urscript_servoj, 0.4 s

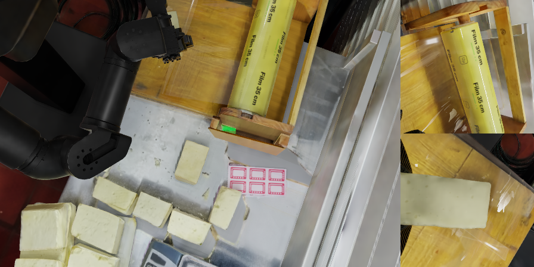R joints -54 -9 90 -107 16 56 66, 266 146 102, -10 28 -96, 80 59 8, 53. L joints 57 8 49 -160 27 47 -34, 263 331 255, 77 -23 -59, -28 -96 1, 95. Camera 509 -245 1235, -7 17 -98, 92 38 0
servoj([-0.9442, -0.1653, 1.5790, -1.8659, 0.2815, 0.9853, 1.1460]) # right
rq_move(112) # right
servoj([0.9941, 0.1353, 0.8476, -2.7938, 0.4626, 0.8263, -0.6007]) # left
rq_move(0) # left

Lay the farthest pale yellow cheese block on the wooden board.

servoj([-0.9327, -0.1649, 1.5786, -1.8415, 0.2794, 0.9593, 1.1327]) # right
rq_move(221) # right
